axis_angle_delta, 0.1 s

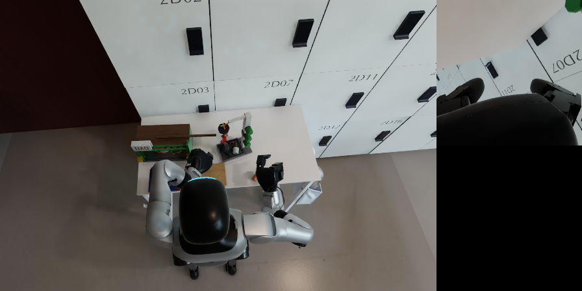R 275 -259 129, 76 -53 -39, 65 57 50, 58, tips -18 50 129, -20 118 126, -50 44 58. L 333 48 50, 43 35 -84, 60 -80 -3, 45, tips 12 56 125, 13 109 132, 46 41 54. Camera -126 -34 1085, 46 -1 -89, -7 -100 -2

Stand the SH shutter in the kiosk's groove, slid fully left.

right position: 0.0 0.0 0.0; rotation: 0.12 -0.71 0.70 0.1; gripper: 6.3; thumb: 0.0 0.0 0.0; index: 0.0 0.0 0.0
left position: -0.1 0.2 -1.0; rotation: 0.66 -0.64 -0.40 2.3; gripper: 5.1; thumb: 0.0 0.1 0.0; index: 0.0 -0.1 0.0
